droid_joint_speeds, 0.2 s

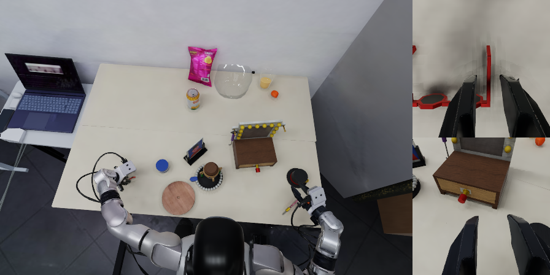R joints 21 -56 -50 -20 46 40 52, 243 -297 174, 80 43 -42, 48 -88 0, 27. L joints -40 75 -43 54 -20 3 -72, 253 394 26, 17 -21 -96, -75 -66 1, 21. Camera 56 42 1001, 40 2 -92, 7 -100 1

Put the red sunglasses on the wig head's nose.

[0.00, 0.00, 0.00, 0.00, 0.00, 0.00, 0.00, 0.67, 0.00, 0.02, 0.00, -0.01, -0.01, -0.01, -0.01, 0.75]
